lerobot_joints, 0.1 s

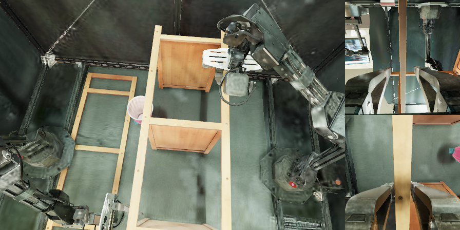R joints -33 8 -32 4 115 -121, 189 -153 337, -7 0 -100, -1 100 0, 21. L joints -49 20 45 -51 -80 -160, -208 59 164, 3 -100 8, 100 3 1, 39. Camera -155 -27 890, 38 2 -93, 9 -100 1
{"right_j1.pos": -32.6, "right_j2.pos": 7.8, "right_j3.pos": -31.6, "right_j4.pos": 4.1, "right_j5.pos": 115.3, "right_j6.pos": -121.0, "right_grip.pos": 41, "left_j1.pos": -48.8, "left_j2.pos": 19.6, "left_j3.pos": 44.7, "left_j4.pos": -51.2, "left_j5.pos": -79.7, "left_j6.pos": -159.6, "left_grip.pos": 77}

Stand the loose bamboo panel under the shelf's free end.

{"right_j1.pos": -32.8, "right_j2.pos": 7.9, "right_j3.pos": -30.9, "right_j4.pos": 3.9, "right_j5.pos": 114.9, "right_j6.pos": -120.7, "right_grip.pos": 79, "left_j1.pos": -48.8, "left_j2.pos": 19.6, "left_j3.pos": 44.8, "left_j4.pos": -51.3, "left_j5.pos": -79.7, "left_j6.pos": -159.6, "left_grip.pos": 100}
